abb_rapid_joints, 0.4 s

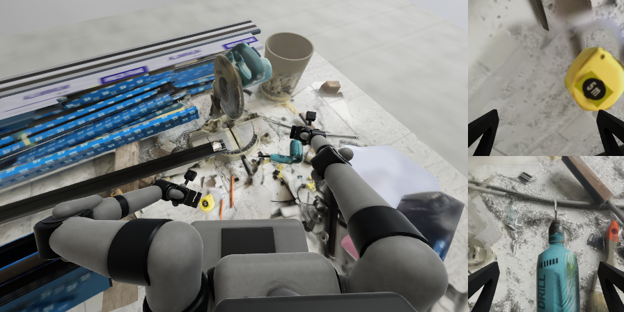R joints -53 4 -38 -3 57 13 -3, 625 -318 166, 66 -13 -74, -20 -98 0, 89. L joints -42 65 -81 -101 75 29 12, 307 249 100, 19 -16 -97, -37 -93 8, 89. Camera 57 79 946, 48 -4 -88, -2 -100 3
T_ROB_R: MoveAbsJ [-53.5,4.3,-37.6,-3.2,57.3,12.8,-2.7], vmax, fine, tool0;
T_ROB_R: g_MoveTo 88.8;
T_ROB_L: MoveAbsJ [-42.0,64.8,-81.1,-101.3,75.1,28.5,12.0], vmax, fine, tool0;
T_ROB_L: g_MoveTo 88.5;

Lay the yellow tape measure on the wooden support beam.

T_ROB_R: MoveAbsJ [-52.2,4.4,-37.7,-3.3,57.2,14.2,-2.7], vmax, fine, tool0;
T_ROB_R: g_MoveTo 90.0;
T_ROB_L: MoveAbsJ [-45.0,47.7,-82.6,-100.5,58.8,42.5,9.7], vmax, fine, tool0;
T_ROB_L: g_MoveTo 89.8;
